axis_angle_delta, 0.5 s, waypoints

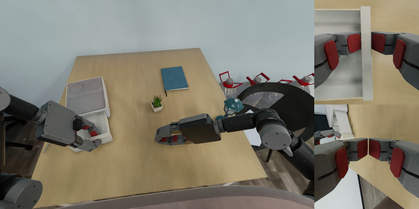R 370 -38 73, 20 79 -58, -15 -56 -82, 6. L 411 230 43, 7 -42 -91, -98 -18 0, 9. Base. Head -7 52. Camera 77 -9 697, 61 -7 -79, -12 -99 0

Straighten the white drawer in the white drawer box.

right position: 0.0 0.0 0.0; rotation: 0.85 -0.11 -0.52 0.1; gripper: 0.5
left position: 1.6 -3.9 0.1; rotation: -0.07 0.02 1.00 7.2; gripper: 0.8
base: 0.0 0.0 0.0
head: 0.1 0.0
